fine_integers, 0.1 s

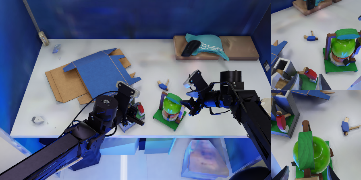R 415 -209 178, 48 60 -64, 76 -65 -5, 43. L 387 -14 212, 70 -57 -44, -63 -78 1, 23. Camera -6 3 854, 57 -3 -82, -6 -100 0
41540,-20883,17757,-23175,-10306,-10586,4305,38670,-1368,21241,22613,-7961,14079,2345

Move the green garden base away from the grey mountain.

41339,-20634,17723,-22939,-11132,-10781,4378,38663,-1391,21240,22602,-7981,14072,2400
